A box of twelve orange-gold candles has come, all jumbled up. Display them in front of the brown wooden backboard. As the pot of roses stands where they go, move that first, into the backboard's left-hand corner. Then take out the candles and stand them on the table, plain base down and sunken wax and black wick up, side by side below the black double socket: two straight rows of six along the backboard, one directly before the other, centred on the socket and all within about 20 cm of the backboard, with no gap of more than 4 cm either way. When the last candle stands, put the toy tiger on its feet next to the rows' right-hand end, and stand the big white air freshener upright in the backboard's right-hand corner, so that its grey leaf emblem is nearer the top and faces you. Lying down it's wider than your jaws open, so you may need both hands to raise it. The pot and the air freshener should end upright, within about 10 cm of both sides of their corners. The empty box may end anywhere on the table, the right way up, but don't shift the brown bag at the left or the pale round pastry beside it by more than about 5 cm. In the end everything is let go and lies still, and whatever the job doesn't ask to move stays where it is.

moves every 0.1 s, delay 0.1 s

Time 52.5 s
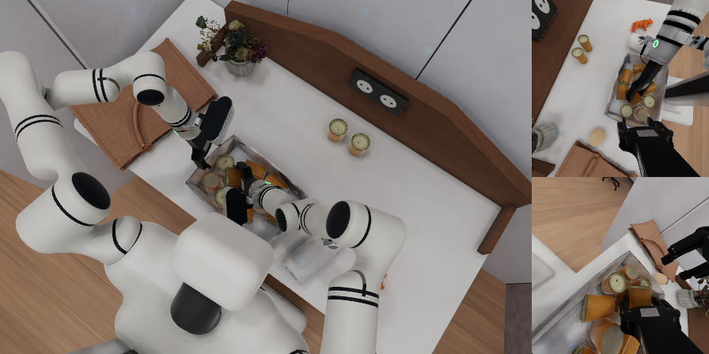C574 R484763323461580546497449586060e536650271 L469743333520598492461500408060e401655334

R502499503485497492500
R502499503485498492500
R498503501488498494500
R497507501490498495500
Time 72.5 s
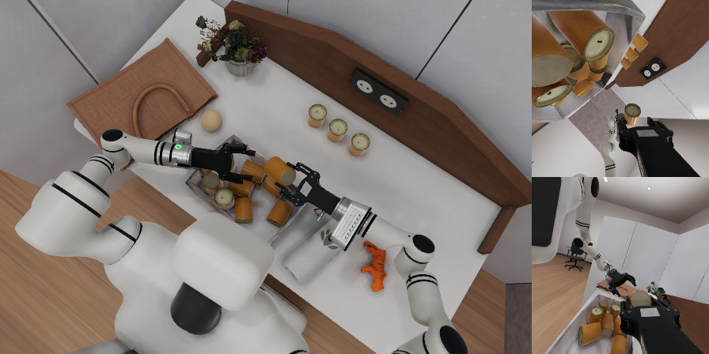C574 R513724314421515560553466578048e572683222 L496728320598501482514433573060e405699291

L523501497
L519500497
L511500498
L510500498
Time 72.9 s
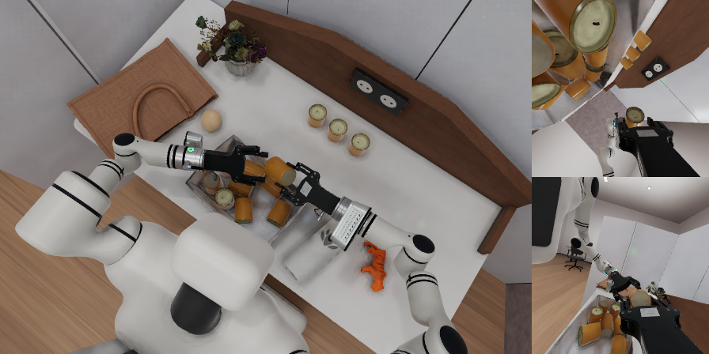C574 R513724314421515560553466578048e572683222 L504728319599502483514434574060e407700289

L511500499
L511500498
L507500499
L507500499e497498504
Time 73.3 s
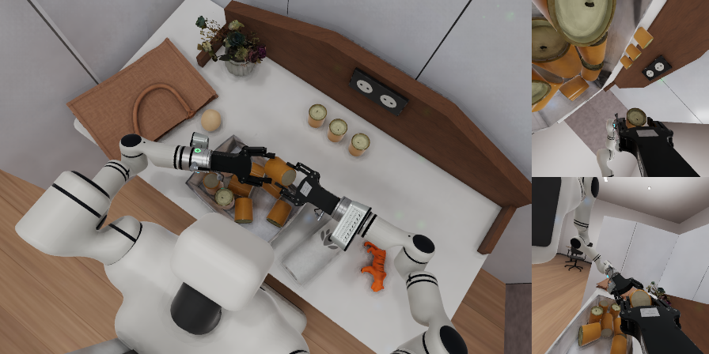C574 R513724314421515560553466578048e572683222 L507728318599501483514434574060e409701289

L507500499e496498504
L506500500
L507500500
L505500500
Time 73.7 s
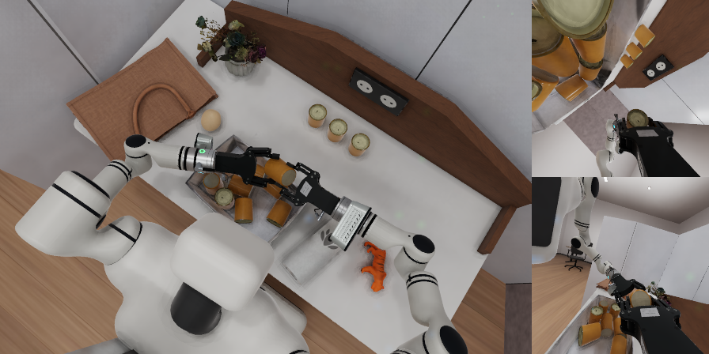C574 R513724314421515560553466578048e572683222 L510728318599502483513434574060e408701290

L502500499500500500477
L501500500500500500477
L500500500500500500485
L500500500500500500487
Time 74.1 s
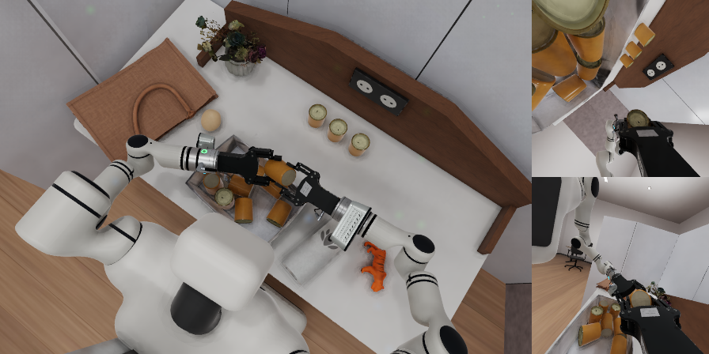C574 R512724314421515560553466578048e572683222 L511728318599501483513434574051e409701290

L500500500500500500487
L500501500500500500487
hold
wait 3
R500500500500500500514
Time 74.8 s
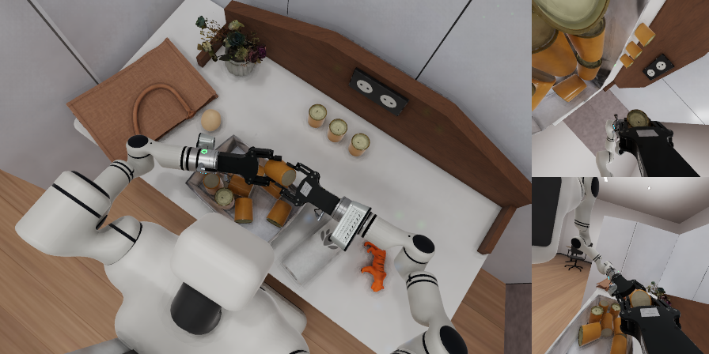C574 R513724314421515560553466578048e572683222 L511728318599501483513434574051e409701290

R500500500500500500514
R500501500500500500511
hold
hold
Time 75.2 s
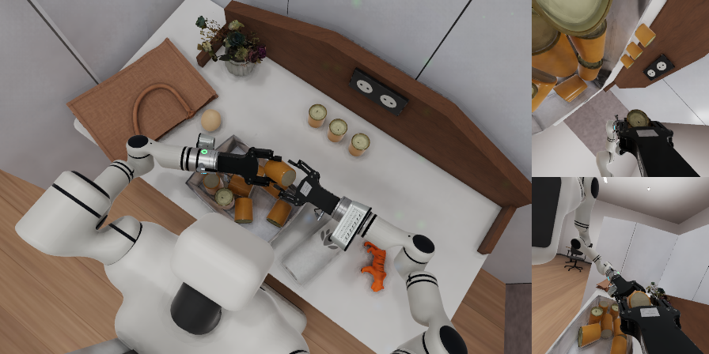C574 R512724314421514560553467578061e572683222 L511729318599502483514434574051e409701290

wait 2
R511499492
R521497485
R526498483497502500500 L490499502502500500490
R524499485495504501500 L480499504503500501490
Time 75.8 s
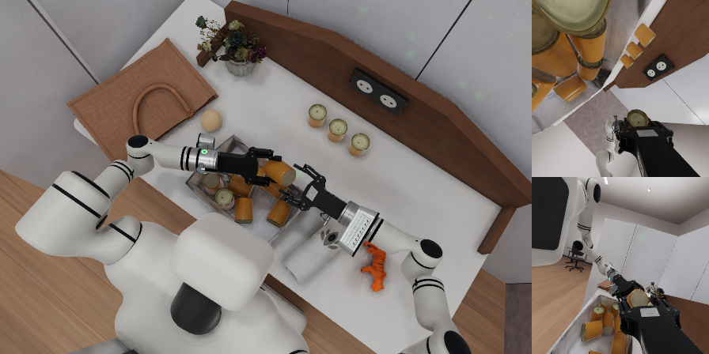C574 R517723310421514560553467578061e573682219 L511728318599501483513433573051e408701290

R516501488490507502500 L481502506509502505490
R511505490485509503500 L488504506515503507490
R504507490484510503500 L493504508518503508490
R501510492484511502500 L494505510518503508490e486490510
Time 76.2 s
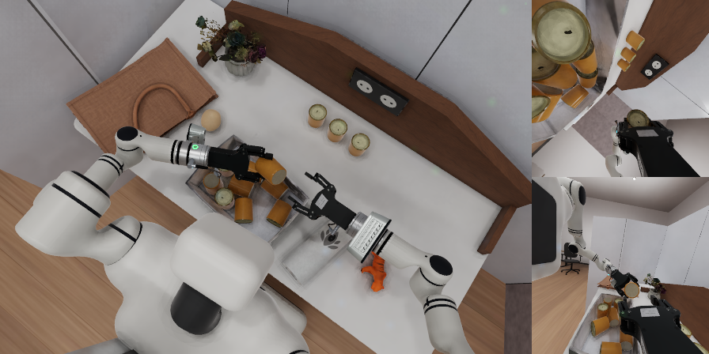C574 R521724305428522565564485576061e577677209 L505729320597512481521422559051e404698292

R495513492484510502500 L496505513519504508490e488490513
R493514493484510503500 L497506513518504508490
R489515493484510503500 L500505516518504508490
R487517494484510503500 L501506518518504508490
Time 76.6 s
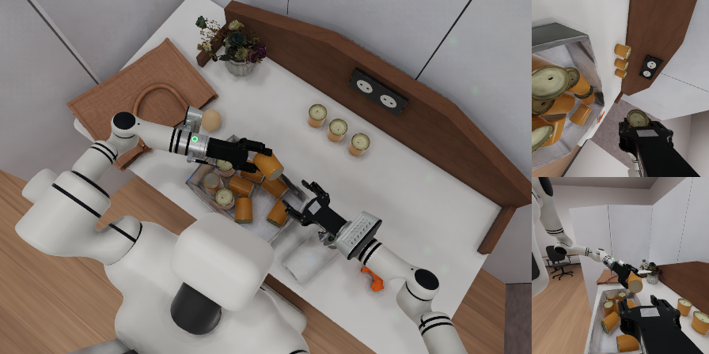C574 R518729303435532569573504568061e579674204 L504731325595525481531413539051e401695296

R485518494485510503500 L503507520519504508490
R484518495485511503500 L504508521519503508490
R482519495485511503500 L505508523518503508490
R480519495485510503500 L506508524518504508490
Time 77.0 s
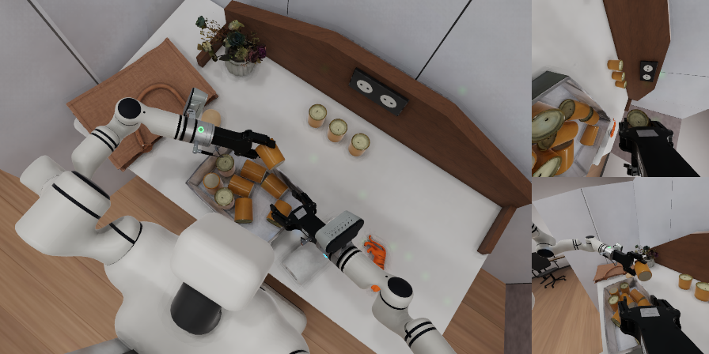C574 R511738300445546569583525550061e580673205 L506735334590541486542410510051e401693303

R479520495485510504500 L508508526519504508490
R479520495485510504500 L509509527519504508490
R479522493485510504500 L510510528518504508490
R478523493486510504500 L510510529518504508490
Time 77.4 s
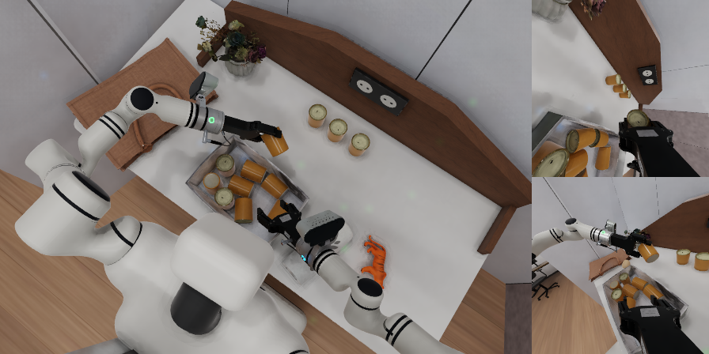C574 R503747298452558565587539529061e578676211 L510739345585553493552416484051e404691311

R479526491485510504500 L510511531519504508490
R479527490485510504500 L511511531519504508490
R481528489486510504500 L512511532518504508490
R481530488485511504500 L512511532518504507490
